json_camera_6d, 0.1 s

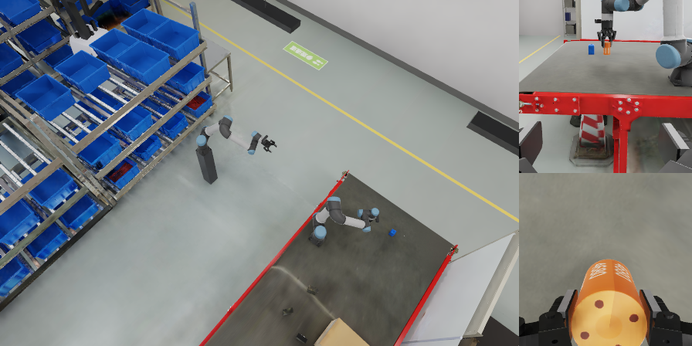R 1117 514 3474, -2 48 87, -10 87 -48, 43. L 159 -263 3678, 77 62 -15, -62 68 -39, 85. Camera 3416, 1 -48 -88
{"right": {"position": [1.117, 0.514, 3.474], "rotation": [0.995, 0.097, -0.030, -0.099, 0.869, -0.484], "gripper": 0.043}, "left": {"position": [0.159, -0.263, 3.678], "rotation": [0.136, -0.391, -0.910, -0.624, 0.679, -0.385], "gripper": 0.085}}

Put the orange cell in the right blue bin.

{"right": {"position": [1.117, 0.507, 3.464], "rotation": [0.995, 0.092, -0.039, -0.099, 0.870, -0.483], "gripper": 0.003}, "left": {"position": [0.159, -0.263, 3.678], "rotation": [0.135, -0.390, -0.911, -0.625, 0.680, -0.384], "gripper": 0.085}}
